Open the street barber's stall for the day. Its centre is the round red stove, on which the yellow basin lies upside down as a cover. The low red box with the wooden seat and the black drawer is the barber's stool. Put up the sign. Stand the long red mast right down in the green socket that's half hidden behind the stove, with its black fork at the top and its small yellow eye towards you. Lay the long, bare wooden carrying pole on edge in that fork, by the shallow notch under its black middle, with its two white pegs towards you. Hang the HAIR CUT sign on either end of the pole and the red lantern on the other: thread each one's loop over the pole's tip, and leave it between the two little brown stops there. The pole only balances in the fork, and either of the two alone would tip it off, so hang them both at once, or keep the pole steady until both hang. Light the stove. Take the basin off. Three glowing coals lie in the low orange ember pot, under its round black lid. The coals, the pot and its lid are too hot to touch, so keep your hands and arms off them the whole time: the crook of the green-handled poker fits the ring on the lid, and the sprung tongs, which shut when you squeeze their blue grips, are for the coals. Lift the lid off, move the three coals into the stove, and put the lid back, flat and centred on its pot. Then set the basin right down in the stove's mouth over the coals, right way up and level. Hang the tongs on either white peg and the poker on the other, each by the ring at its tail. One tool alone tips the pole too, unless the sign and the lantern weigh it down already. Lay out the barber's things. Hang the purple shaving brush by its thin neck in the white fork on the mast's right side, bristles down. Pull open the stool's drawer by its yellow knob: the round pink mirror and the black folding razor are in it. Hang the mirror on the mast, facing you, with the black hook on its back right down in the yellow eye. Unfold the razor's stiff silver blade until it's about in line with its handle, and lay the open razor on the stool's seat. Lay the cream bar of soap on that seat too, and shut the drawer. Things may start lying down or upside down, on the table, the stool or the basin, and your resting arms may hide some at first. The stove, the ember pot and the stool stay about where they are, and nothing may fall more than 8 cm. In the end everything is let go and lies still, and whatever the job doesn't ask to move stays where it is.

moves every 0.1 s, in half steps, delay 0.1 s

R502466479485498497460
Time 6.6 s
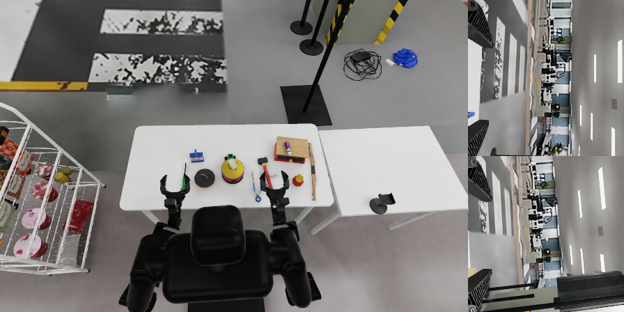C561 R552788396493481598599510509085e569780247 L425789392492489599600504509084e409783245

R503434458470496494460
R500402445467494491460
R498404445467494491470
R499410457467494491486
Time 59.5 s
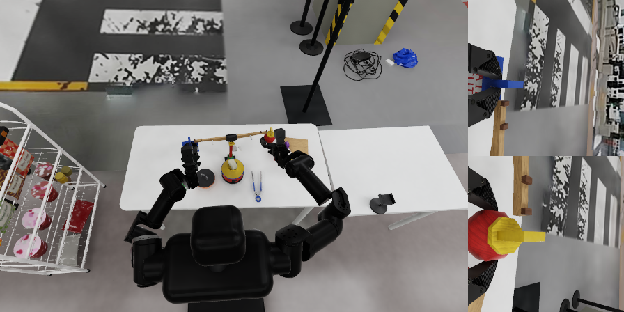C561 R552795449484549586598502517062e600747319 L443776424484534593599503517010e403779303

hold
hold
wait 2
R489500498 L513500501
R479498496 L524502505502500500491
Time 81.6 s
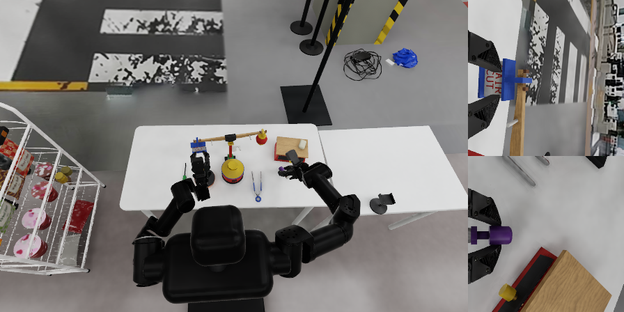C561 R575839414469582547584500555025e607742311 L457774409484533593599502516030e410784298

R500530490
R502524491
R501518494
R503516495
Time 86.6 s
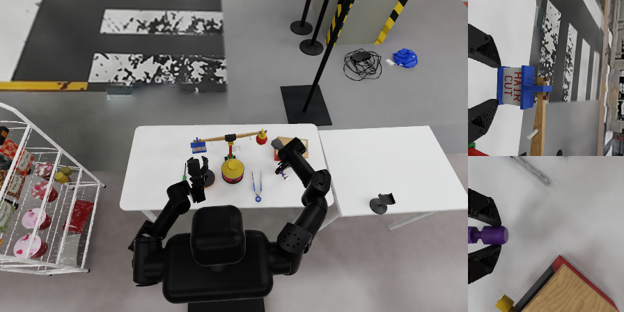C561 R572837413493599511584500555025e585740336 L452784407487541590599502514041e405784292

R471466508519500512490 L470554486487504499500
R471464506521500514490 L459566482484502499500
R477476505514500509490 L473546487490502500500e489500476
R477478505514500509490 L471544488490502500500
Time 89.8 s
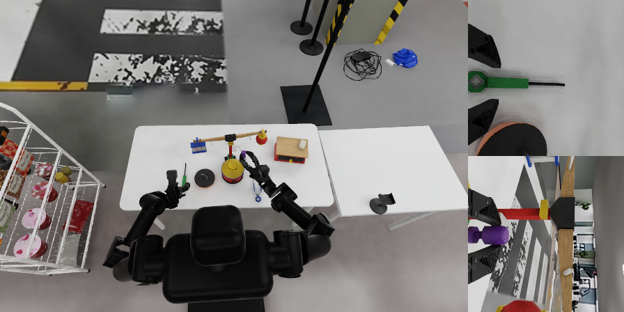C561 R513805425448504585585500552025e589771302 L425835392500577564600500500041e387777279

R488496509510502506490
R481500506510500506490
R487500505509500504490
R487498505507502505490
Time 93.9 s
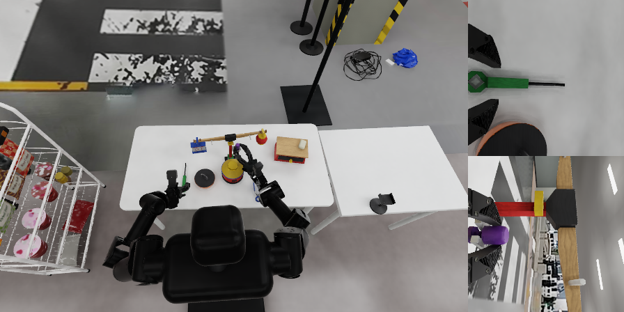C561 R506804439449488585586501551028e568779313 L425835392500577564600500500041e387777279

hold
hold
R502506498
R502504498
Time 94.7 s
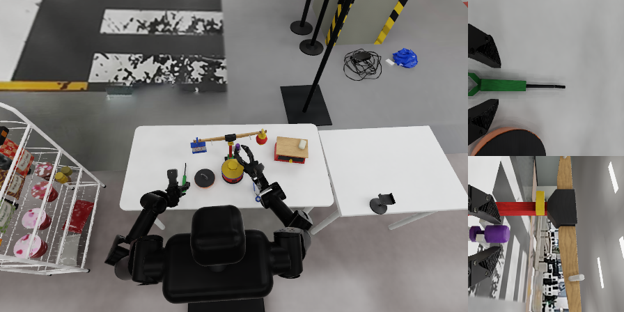C561 R508805436450489586586501550032e571779310 L425840396500577564600500500041e388777282

R508500480 L505522522
R509500478 L504516518
R510502479 L505512515
R506502482 L505510513
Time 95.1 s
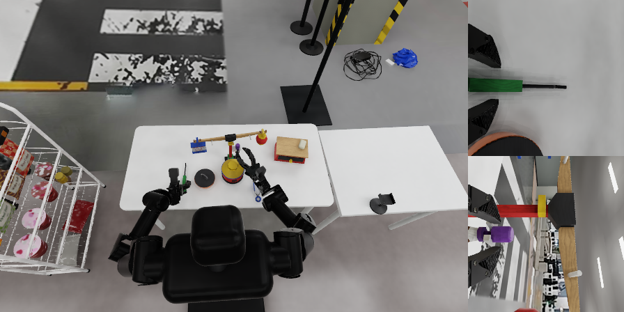C561 R510805432450489586586501550032e574779307 L425845400500577564600500500041e390778285

R507502486 L504508511
R507500486 L504506511
R507500486 L504506511
R505500487 L506506511
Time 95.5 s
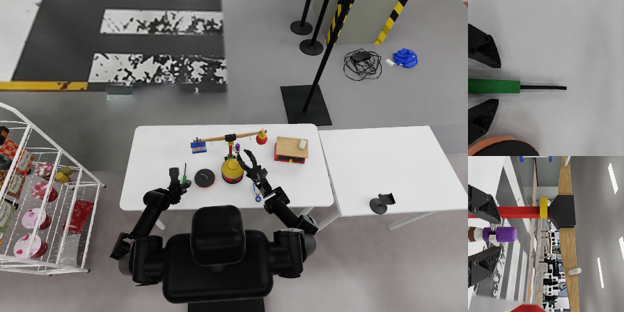C561 R512806429450489586586501550032e576779305 L424847401500577564600500500041e391779287

R502500491 L506502507
L505498505
L505498503
L505498503
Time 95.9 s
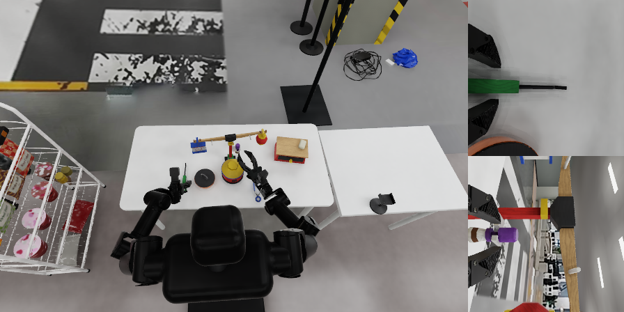C561 R512806428450489586586501550032e577779304 L425848402500577564600500500041e392779287

L505498503
L505498503
L503498503
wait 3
L500500500498500500460
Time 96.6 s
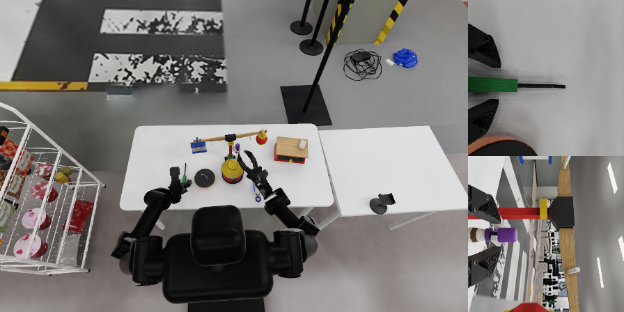C561 R512806428450489586586501550032e577779304 L425848402500577564600500500041e392779288

L500500500498500500460
L500498500500498500466
L500500498500498500484
L500500498500500500483
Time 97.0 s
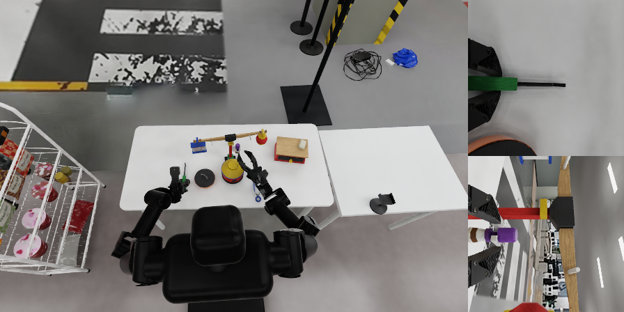C561 R512806428450489586586501550032e577779304 L425848403500577564600500501018e392778288

L500500500500500500483
L504466489498510500490
L506430480497518503490
L501430477499528504490
L507450474498536502490
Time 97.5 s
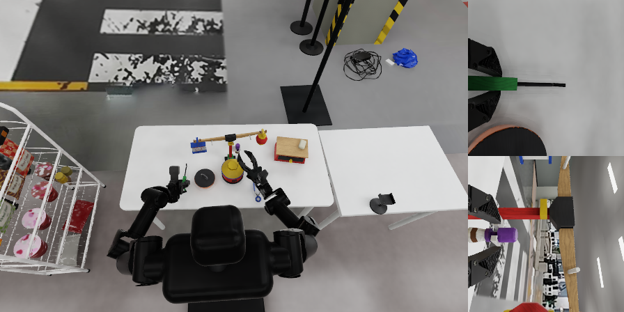C561 R512806428450489586586501550032e577779304 L427841399506578562600500491018e387776288

L506472462495538503490
L510474461495538503490
L512480461495538503490
L510482461495538505490
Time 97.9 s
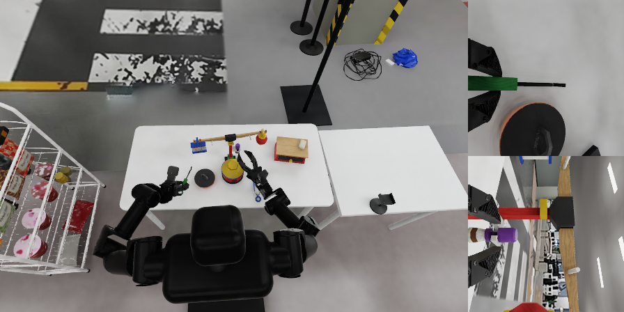C561 R512806428450489586586501550032e577779304 L429835391521581555594500465018e377767288

L510490461495536503490
L507494466497530503490
L506496472497524503490
L505496485498514502490
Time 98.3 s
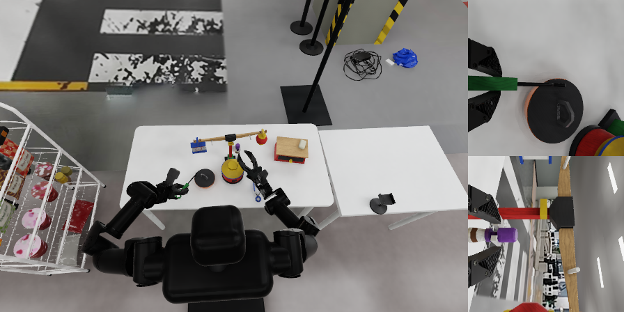C561 R512806428450489586586501550032e577779304 L431833383531583546583500444018e371759289

L502498489498510502490
L503500487498512500490
L503498485498514500490
L501498487498512502490
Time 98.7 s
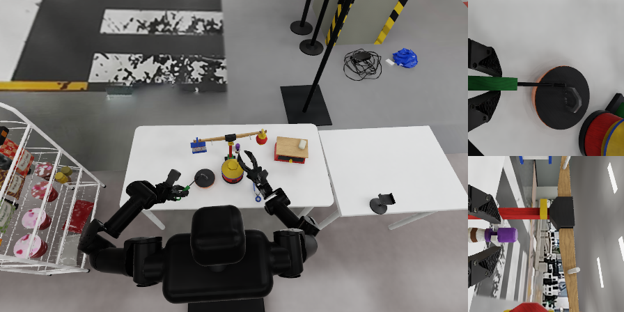C561 R512806428450489586586501550032e577779304 L432833380535584541577499437018e369756289

L501498487498512502490
L503498487498512500490
L500498492500508500490
hold
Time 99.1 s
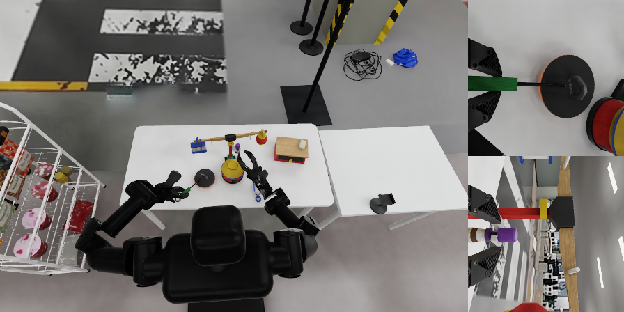C561 R512806428450489586586501550032e577779304 L433833378538585537572498431018e367754290

hold
hold
hold
R511516477493506497534 L508500510
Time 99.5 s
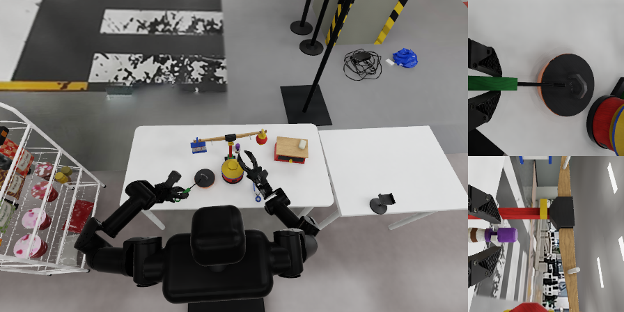C561 R512806428450489586586501550032e578778303 L433833377538585537572499430018e367753290

R525532456485512495534 L519500521
R522540442480512494527 L526500525502502500490
R518536441480512494513 L524500526
R520536440481514496505 L526502525
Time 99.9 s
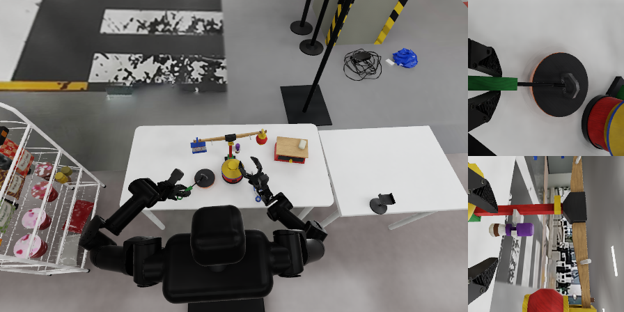C561 R517812420458500591591503542063e585776297 L436833381538585537571499430018e370756293

R520536442481514496500 L526500527
R520538440481512496500 L516490519
R522538442480512494500 L509480512
R521538444480514494500 L504476511
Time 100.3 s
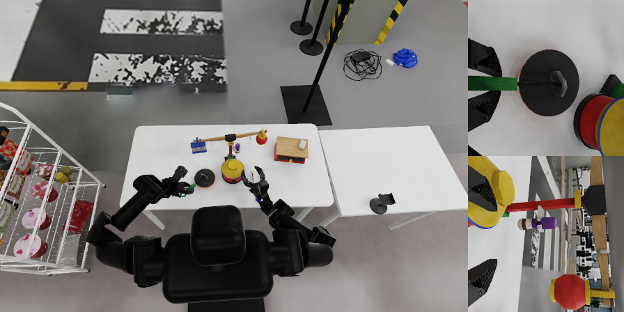C561 R523819409468513594595504531065e592773290 L440832384538585537571499429018e373758297

R520536442481514496500 L506472509
R520536440481514496500 L503472505
R523538444480512494500 L501472504
R521536444480512494500 L498470511502498500490
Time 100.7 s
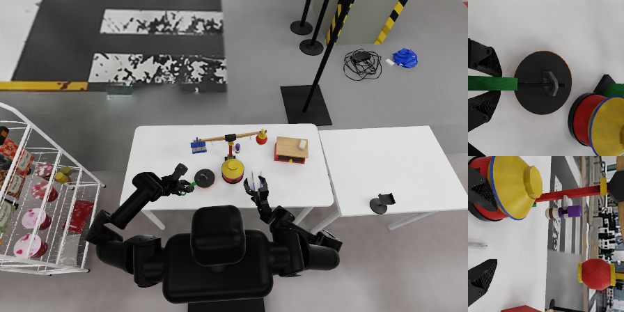C561 R528827398480527594598504520065e597770284 L441828385538585537571499429018e373757298

R525538444480514494500e508496470 L494468518502496502490
R521536444481514496500e503498469 L494470520502494502490
R525536445481516496500 L493480536504492499490
R525534445481516496500 L487492552503488497490
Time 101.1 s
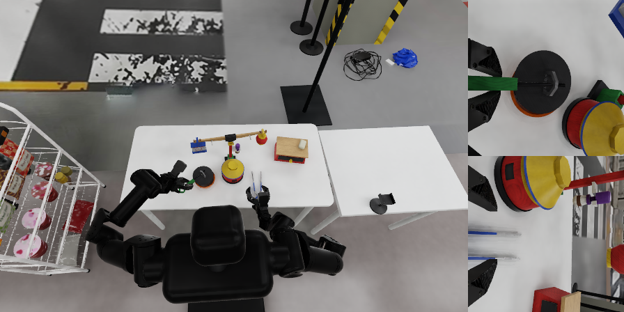C561 R534835387491541591600502509065e599769279 L440823388536585539573500431018e374757300

R525534445483514496500 L482496557502486498490
R512518471491506496500 L481496561502484498490
R502506491 L476496571504482499490
L482498551504486499490e511494524
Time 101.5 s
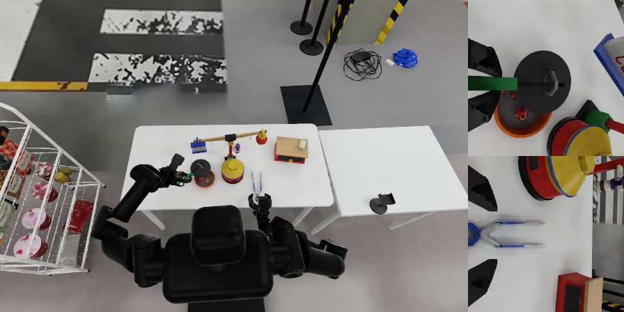C561 R537840378499550587600500502065e600768277 L436822399534584543579500439018e377758305

L485504552502486500490e513496524
L477514562502482500490
L484510548502486500490
L489526533502488498490
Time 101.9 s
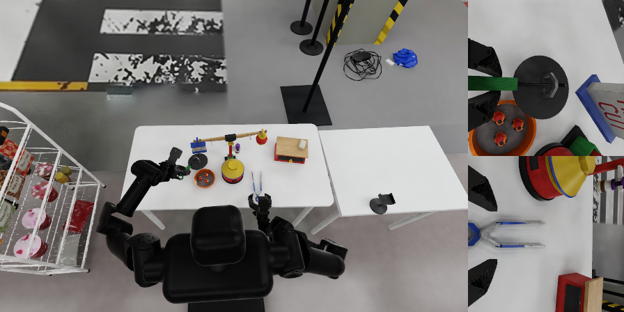C561 R537840378499550587600500502065e600768277 L433824410529583548585500448018e381759309

L488544537503486497490
L492552522502490498490
L497550503502496498490
L502540498
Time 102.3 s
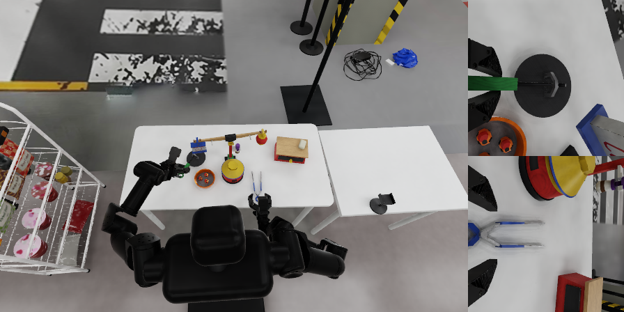C561 R537840378499550587600500502065e600768277 L430831416527581552589501454018e384762310

L501540496502498498490
L501538496503500497490
L503540495505500497490
L501528494
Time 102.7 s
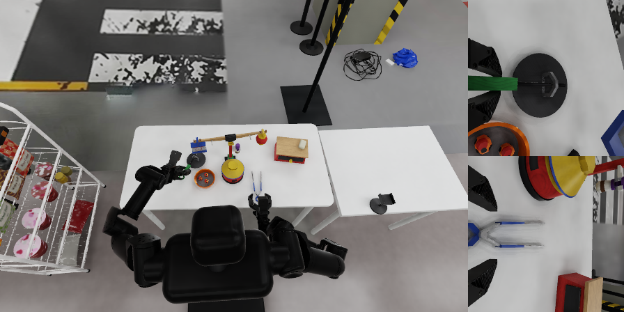C561 R537840379499550587600500502065e600768277 L431837416528579555589501454018e385764308

L499524494502500498490
L500522500505500497490
L497526497505500497490
L498520492
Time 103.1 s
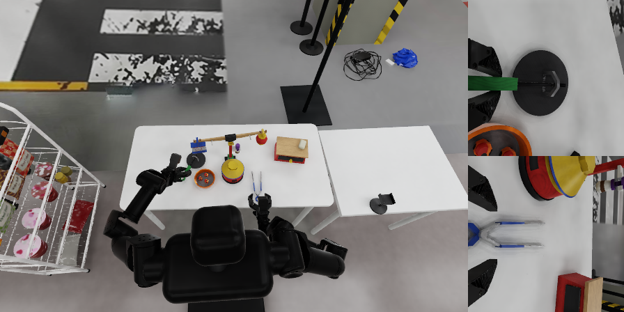C561 R537840379499550587600500502065e600768277 L431841416530576558589500454018e385766305

L497516495
L498516498502498500490
L499520496503498497490
L501522496503500497490
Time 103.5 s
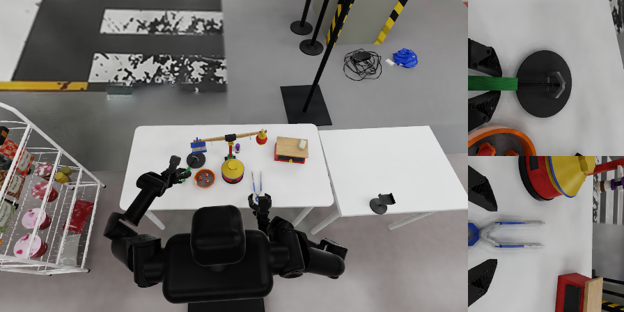C561 R537840379499550587600500502065e600768277 L430844416530574560589501454018e385767304

L501518496
L501510496
L503504497
L503504497
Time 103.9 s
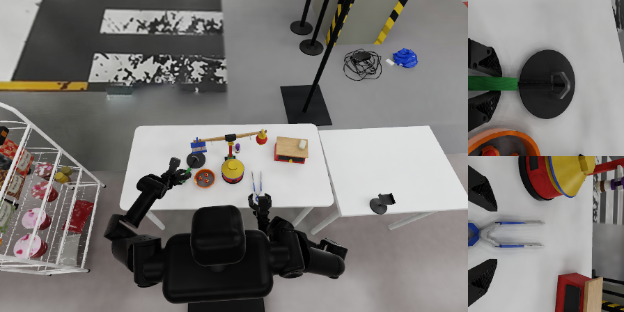C561 R537840379499550587600500502065e600768277 L430846416531574560589501454018e385768303

L503504497
L504502499
L502502500
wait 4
L500500500502500500524
L500500500502500500524
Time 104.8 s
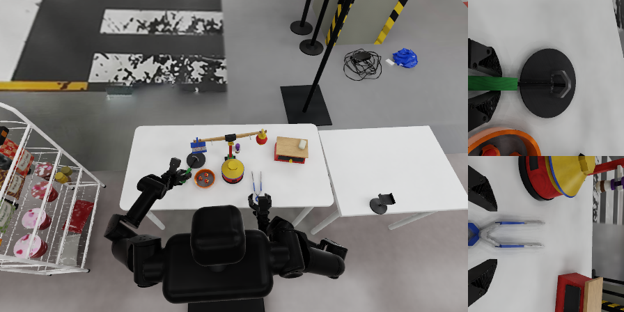C561 R537840379499550587600500502065e600768277 L431846416531573561589500454019e385768302

L500500498500500500521
L498498500500500500511
hold
hold
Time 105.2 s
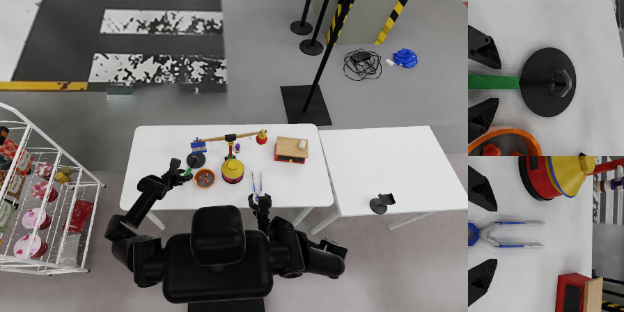C561 R537840379499550587600500502065e600768277 L431847415531573561589500454039e385768302

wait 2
L490474480
L479450458
L499436455
L534432458500504500500
